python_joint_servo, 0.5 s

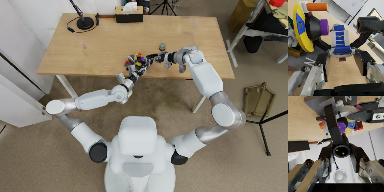R joints -80 -59 51 86 -43 26 43, 571 -64 120, 45 78 -43, -80 57 21, 28. L joints 135 43 -124 -123 -143 -17 -44, 549 -36 62, 84 -53 -14, -34 -69 64, 38. Camera -131 -18 877, 48 -1 -88, 0 -100 1
right.servo_j([-1.390, -1.034, 0.899, 1.496, -0.754, 0.448, 0.755])
right.gripper.move(0.028)
left.servo_j([2.349, 0.743, -2.161, -2.154, -2.500, -0.303, -0.763])
left.gripper.move(0.038)

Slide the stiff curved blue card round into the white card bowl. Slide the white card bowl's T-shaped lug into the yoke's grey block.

right.servo_j([-1.393, -1.036, 0.903, 1.495, -0.756, 0.450, 0.766])
right.gripper.move(0.015)
left.servo_j([2.353, 0.754, -2.158, -2.133, -2.497, -0.300, -0.754])
left.gripper.move(0.026)
